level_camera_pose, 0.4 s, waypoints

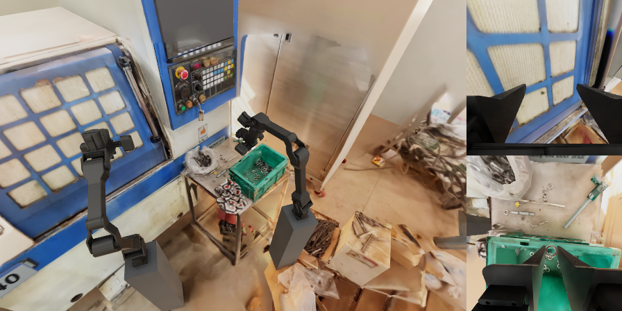R 75 864 878, -19 97 14, 65 1 76, 15. L -517 633 704, -26 32 91, 96 -1 27, 86. Camera 1047, 0 72 70, 100 0 0
R519716470481597514565501576015 L371658426474532591596499527086

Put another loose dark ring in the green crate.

R535738452485598513568500573000
